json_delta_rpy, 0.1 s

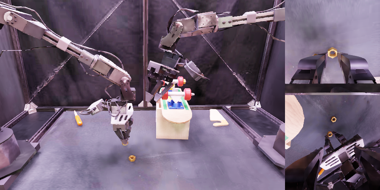R 64 -13 205, -15 31 -94, -81 50 30, 53. L 83 81 46, 3 4 -100, 99 -13 2, 19. Camera -467 43 409, 94 -4 -34, -4 -100 0

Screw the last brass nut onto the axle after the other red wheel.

{"right": {"grip": 0.94}, "left": {"position": {"x": 0.5, "y": 0.6, "z": -0.6}, "rotation": {"roll": 0.3, "pitch": 0.0, "yaw": -0.1}, "grip": 0.00}}
